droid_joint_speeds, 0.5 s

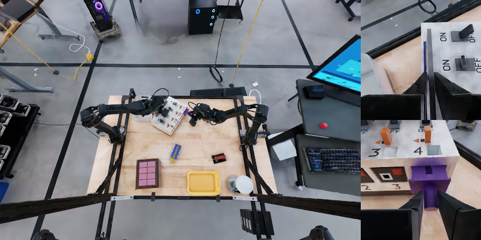R joints -22 104 42 27 6 6, 189 -50 70, 40 71 -57, 87 -49 0, 16. L joints 26 85 52 -23 -23 -27, 210 158 135, 56 -31 -76, -50 -87 -1, 6. Camera -296 20 1054, 40 0 -91, 1 -100 0

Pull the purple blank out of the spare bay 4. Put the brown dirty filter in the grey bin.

[0.03, -0.16, -0.20, 0.04, 0.02, 0.01, 0.98, 0.00, -0.06, 0.18, -0.23, 0.00, 0.00, 1.00]
